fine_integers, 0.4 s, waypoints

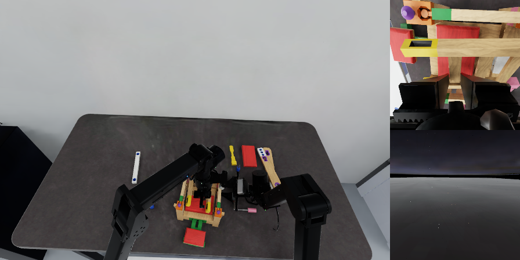R 349 -65 21, 13 96 -25, -99 13 -1, 30. L 270 8 130, -13 -11 -99, 99 -7 -12, 16. Camera -55 41 886, 66 1 -75, 4 -100 2
34930,-6485,2072,-12865,14582,9871,2999,26964,833,13011,-22812,-21397,2680,1588

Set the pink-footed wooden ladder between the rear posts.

34928,-6487,2073,-12854,14581,9854,0,27059,897,11887,-23323,-21730,4188,0
